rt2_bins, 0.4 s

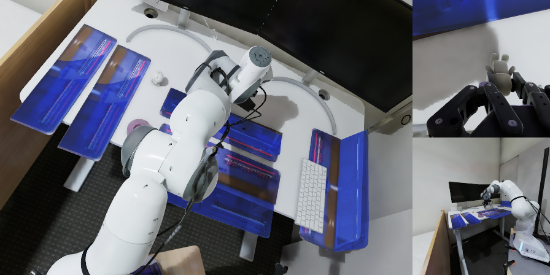R 659 -504 74, 31 -21 -93, 60 80 2, 33. Camera -10 -4 994, 42 -31 -85, -14 -95 28

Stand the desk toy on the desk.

0 128 128 128 128 128 128 255
